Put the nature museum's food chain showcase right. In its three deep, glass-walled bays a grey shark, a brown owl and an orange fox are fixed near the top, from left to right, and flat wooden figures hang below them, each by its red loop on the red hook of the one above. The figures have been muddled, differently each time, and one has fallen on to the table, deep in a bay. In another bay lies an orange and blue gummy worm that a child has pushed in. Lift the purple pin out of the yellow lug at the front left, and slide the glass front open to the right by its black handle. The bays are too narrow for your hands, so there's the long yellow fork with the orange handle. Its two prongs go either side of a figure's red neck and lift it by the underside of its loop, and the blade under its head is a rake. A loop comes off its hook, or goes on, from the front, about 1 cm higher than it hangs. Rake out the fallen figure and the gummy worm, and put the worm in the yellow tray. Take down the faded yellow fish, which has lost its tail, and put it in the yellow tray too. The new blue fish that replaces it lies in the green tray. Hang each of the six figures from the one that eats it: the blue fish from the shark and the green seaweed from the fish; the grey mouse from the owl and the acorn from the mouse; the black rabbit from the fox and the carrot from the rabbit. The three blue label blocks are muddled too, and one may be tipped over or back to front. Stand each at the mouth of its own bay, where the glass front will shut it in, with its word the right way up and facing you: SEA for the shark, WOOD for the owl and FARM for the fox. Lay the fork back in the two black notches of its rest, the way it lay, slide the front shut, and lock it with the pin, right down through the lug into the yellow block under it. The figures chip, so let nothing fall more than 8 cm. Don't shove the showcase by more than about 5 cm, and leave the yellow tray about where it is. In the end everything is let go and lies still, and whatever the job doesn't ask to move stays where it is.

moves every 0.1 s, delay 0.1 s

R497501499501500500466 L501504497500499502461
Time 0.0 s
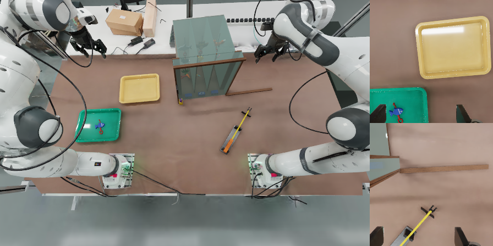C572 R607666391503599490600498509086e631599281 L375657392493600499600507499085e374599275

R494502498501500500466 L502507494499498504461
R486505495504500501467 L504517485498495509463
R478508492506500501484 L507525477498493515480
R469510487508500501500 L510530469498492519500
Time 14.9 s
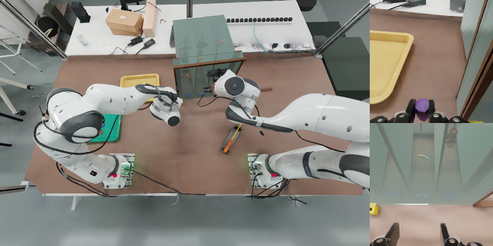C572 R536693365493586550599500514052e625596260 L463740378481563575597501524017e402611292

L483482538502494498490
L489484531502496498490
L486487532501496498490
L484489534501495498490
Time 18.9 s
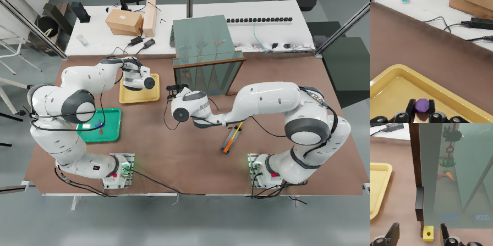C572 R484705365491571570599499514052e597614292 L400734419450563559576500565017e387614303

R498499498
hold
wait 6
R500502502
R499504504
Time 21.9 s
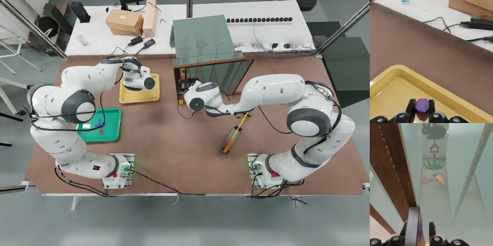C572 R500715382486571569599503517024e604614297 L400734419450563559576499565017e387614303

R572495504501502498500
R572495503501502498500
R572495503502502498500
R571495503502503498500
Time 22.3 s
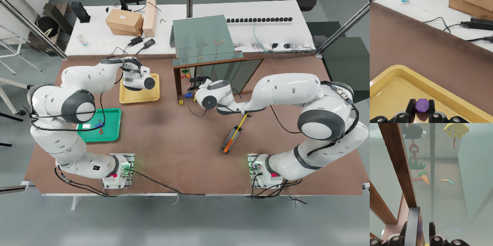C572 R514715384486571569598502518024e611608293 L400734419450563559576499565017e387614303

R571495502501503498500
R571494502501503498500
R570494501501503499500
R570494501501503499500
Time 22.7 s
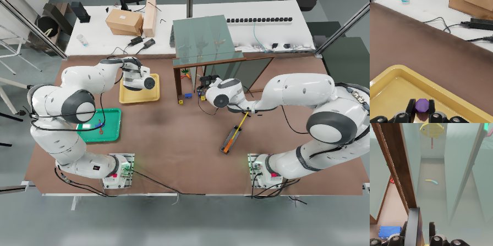C572 R529715386487571569598501518024e616605289 L400734419450563559576499565017e387614303

R570494501501503499500
R569494501501503499500
R569494501501503499500
R569494500500503499500
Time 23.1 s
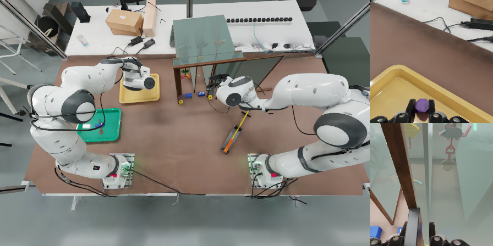C572 R544715389487571569598501518024e621602285 L400734419450563559576499565017e387614303

R567494500500503499500
R567494499500503500500
R565493499501504500500
R560493498501504500500
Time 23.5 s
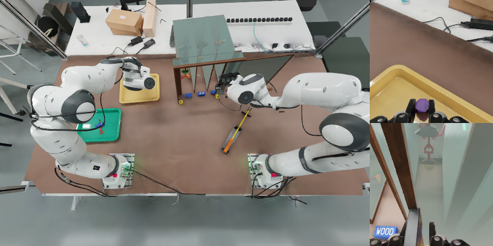C572 R561716391487571569598501518024e625600282 L400734419450563559576499565017e387614303

R546493496501504500500
R539493495500503500500
R534492494
R528492493
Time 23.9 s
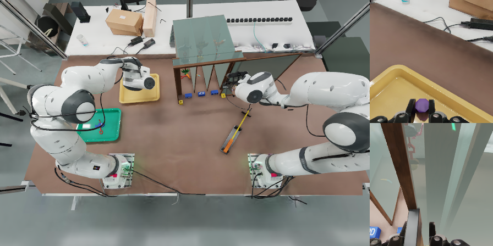C572 R569716393488571569598500517024e627600281 L400734419450563559576499565017e387614303

R528492493
R528492493501503500500
R527492493501503500500
R527492493501503501500
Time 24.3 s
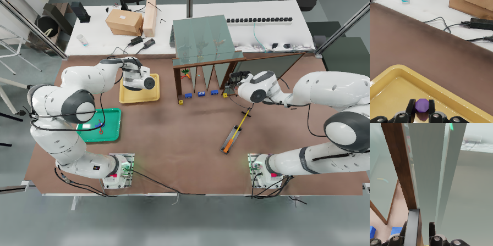C572 R573716393488571569598500518024e628599281 L400734419450563559576499565017e387614303

R526492493500503501500
R526492493500503501500
R525492493
R523493494
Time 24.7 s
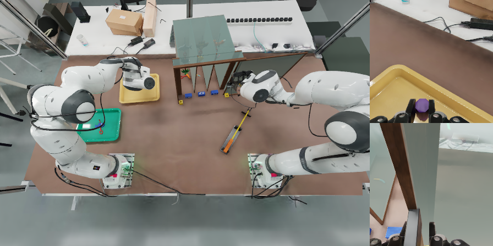C572 R576716394487571569598500518024e629599280 L400734419450563559576499565017e387614303

R521494494501503500500
R518494494501503500500
R516493494501503500500
R515493493501503500500
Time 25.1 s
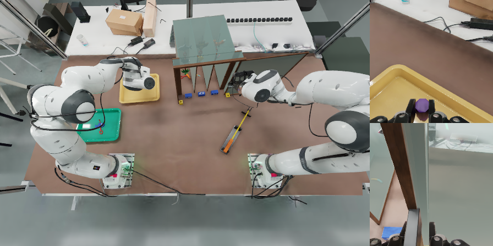C572 R578716394488571569598500517024e629599280 L400734419450563559576499565017e387614303

R515493493501503500500
R515493493501503500500
R514493493
R510493494
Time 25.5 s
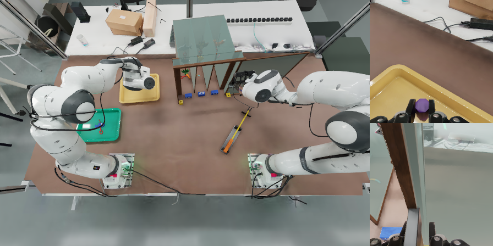C572 R580716394489571570599500516024e629599280 L400734419450563559576499565017e387614303

R506494494
R503495496
R501496498
R501497499
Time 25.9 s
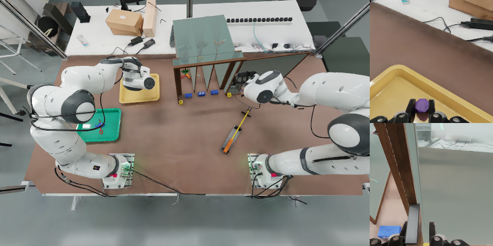C572 R581715392489571570599500515024e630598277 L400734419450563559576499565017e387614303

R501498500
hold
hold
hold
R501498500500500500528
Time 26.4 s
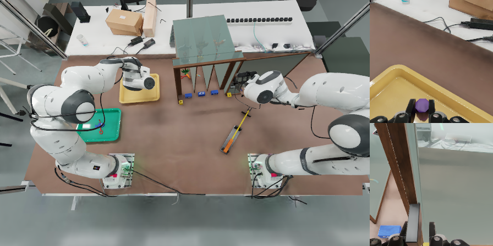C572 R581715392489571570599500515024e630598277 L400734419450563559576499565017e387614303

R501497499500500500528
R502491491500500500526
R499486481500500500513
R496482472
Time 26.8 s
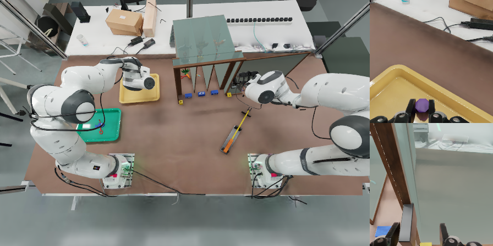C572 R584713391490570571599500514051e630598273 L400734419450563559576499565017e387614303

R495479465
R481491472498498500529
R468504481498498499529
R456518493497498499527
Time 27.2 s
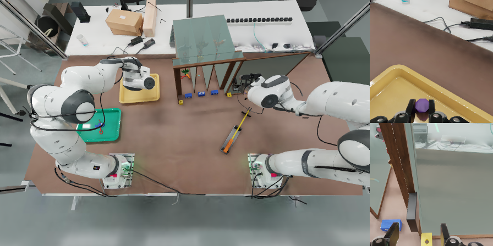C572 R583709383490570571599500513066e631596266 L400734419450563559576499565017e387614303

R450529503496498499514
R447535509495498500500
R445540515494499501500
R442542519494500502500
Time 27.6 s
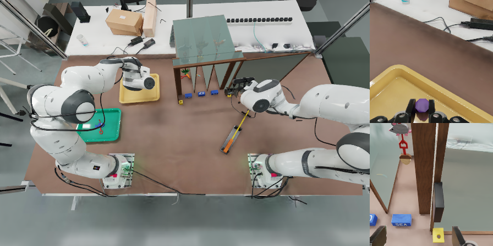C572 R573714381491570571599498514080e629597269 L400734419450563559576499565017e387614303

R439543520494500502500
R437544519494500502500
R437544518494499502500
R438544517494500503500
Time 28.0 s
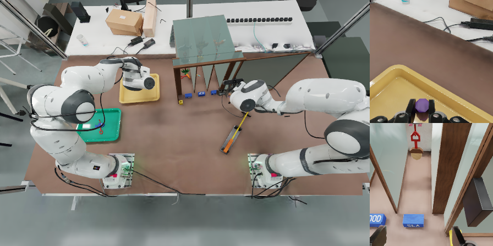C572 R563721384492571570599497514080e625599279 L400734419450563559576499565017e387614303

R438544516494500503500
R439544515493500503500
R438544514493500503500
R439545514493500502500
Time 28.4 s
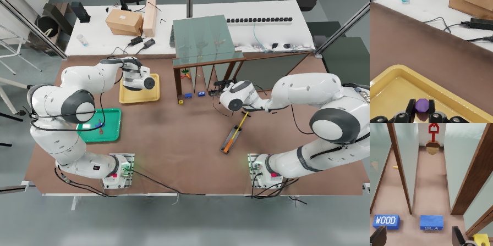C572 R549730387491572568599498515080e619605291 L400734419450563559576499565017e387614303

R440546514494500502500
R442546513494500501500
R453539509494500501500
R461539509494500501500
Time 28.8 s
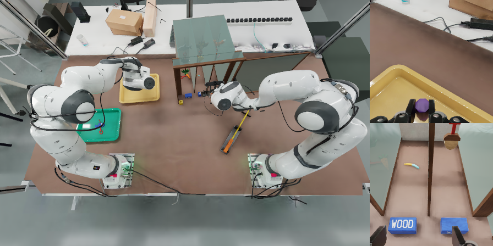C572 R539737390491573568599499515080e614611300 L400734419450563559576499565017e387614303

R468538509494500501500
R472538510494500501500
R475534508495499500500
R477533507495499500500
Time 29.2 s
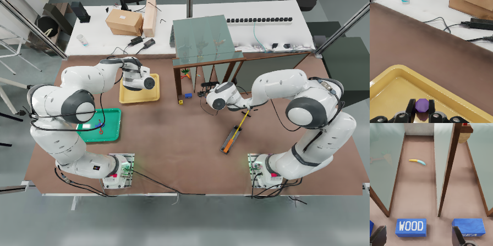C572 R534743393491574567599499514080e610616305 L400734419450563559576499565017e387614303

R479531506496499500500
R481529505496499500500
R482528505496498500500
R482528505497498500500
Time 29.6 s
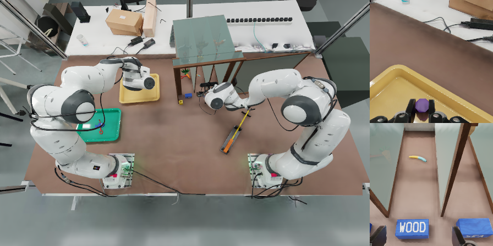C572 R533747394492575566599499513080e609620308 L400734419450563559576499565017e387614303

R483528505497498500500
R483528506497498500500
R483526505497498500500
R483523504498497500500
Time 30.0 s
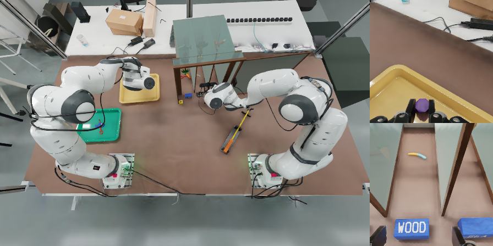C572 R533749395492575565599499512080e608621310 L400734419450563559576499565017e387614303

R483521503498497500500
R483519502498497500500
R483518501498498501500
R484518501498498501500
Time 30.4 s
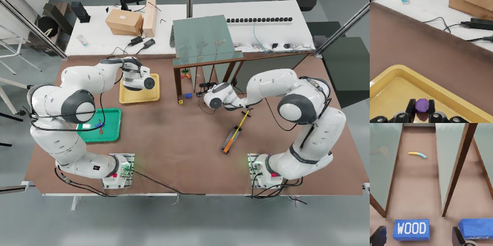C572 R532750395492575565599499513080e608622311 L400734419450563559576499565017e387614303

R486518501498498500500
R490516500
R494512500
R497507499
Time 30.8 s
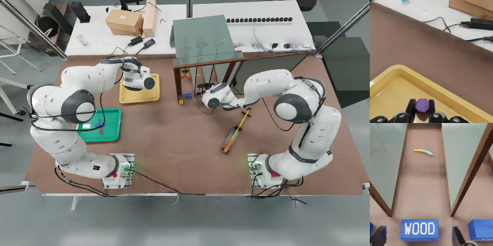C572 R529754396491576565599500514080e606625313 L400734419450563559576499565017e387614303

hold
R501497499
R502496499
R503496499
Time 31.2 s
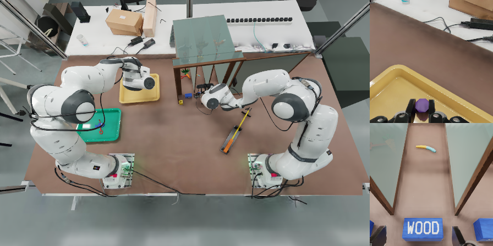C572 R527756396491576564599500515080e605627314 L400734419450563559576499565017e387614303

R504497499
R504497499
R504497498
R503497498
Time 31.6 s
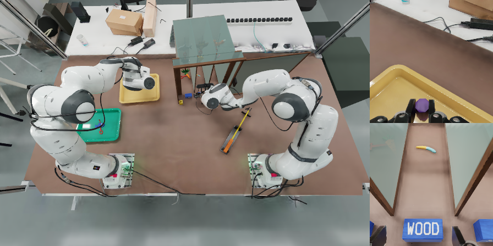C572 R528756396490576564599500515080e606627314 L400734419450563559576499565017e387614303

R502497497
R502498497
R503498497
R503498497
R503499497
R503499498
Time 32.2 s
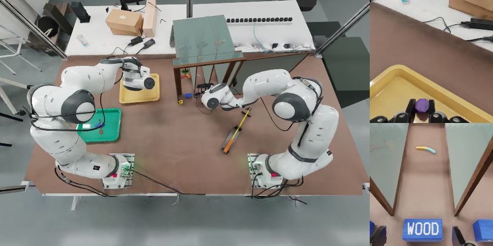C572 R528755396490576564599500515080e606627314 L400734419450563559576499565017e387614303

R502500499
hold
hold
hold
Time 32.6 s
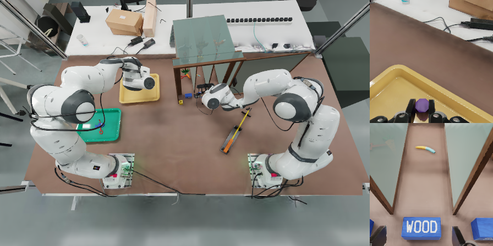C572 R528755396491576564599499515080e606626313 L400734419450563559576499565017e387614303

hold
R500502501
R500503501
R500507503499501501500
R499512504
R499516505498502501500
R498519505
R496521505498502501500
R494521506498502501500
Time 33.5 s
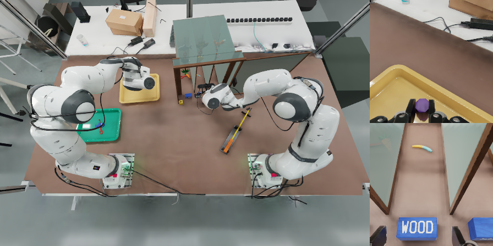C572 R530756396492577564599499514080e606626314 L400734419450563559576499565017e387614303

R493520508498502501500
R491520509498502502500
R491519510498502502500
R491516509498502502500
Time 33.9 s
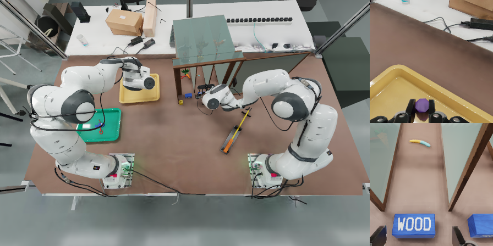C572 R530759396493577563599498514080e606628315 L400734419450563559576499565017e387614303

R491514508
R491512507
R491511507
R492511507
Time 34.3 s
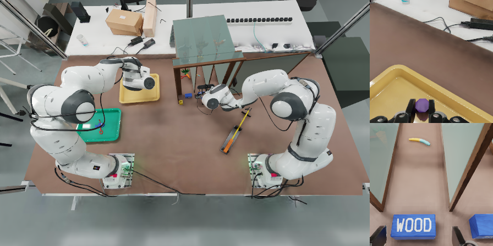C572 R530760397493577563599499513080e606629316 L400734419450563559576499565017e387614303

R492510506
R493509503
R495505501
R496501499
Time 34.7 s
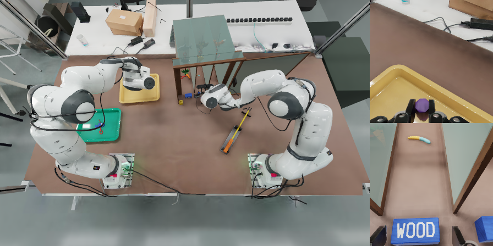C572 R529763398493578562599500511080e605632318 L400734419450563559576499565017e387614303

R498497499
R499496498
R501496499
R502497499
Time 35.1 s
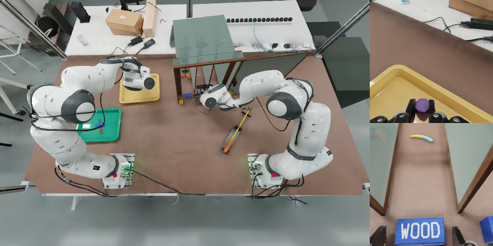C572 R527763398492578562599501511080e604633318 L400734419450563559576499565017e387614303

R503497499
R503497499
R503497499
R503497499
